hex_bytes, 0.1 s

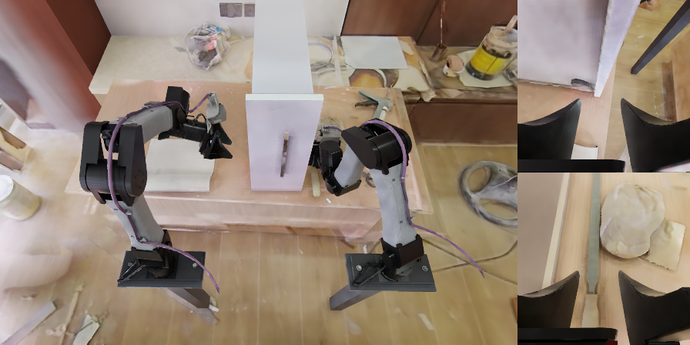R 215 902 624, -2 39 92, 100 2 2, 52. L -97 720 517, 91 42 3, 9 -12 -99, 53. Camera 974, -1 86 51, 100 1 0

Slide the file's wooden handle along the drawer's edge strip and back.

7FE7F080E7FF81C80467C7FB7FA8087F880581167E
